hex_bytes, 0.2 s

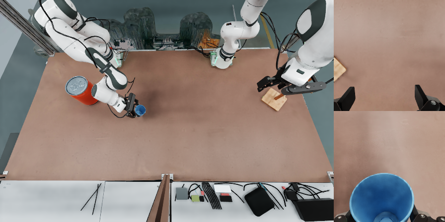R -228 940 334, 56 82 -8, -12 -2 -99, 76. L 464 566 307, 6 100 1, -99 7 -9, 89. Camera 1067, -2 94 34, 100 2 0

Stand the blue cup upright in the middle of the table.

92F7C88DC8C78F27229B9800800800800800800000
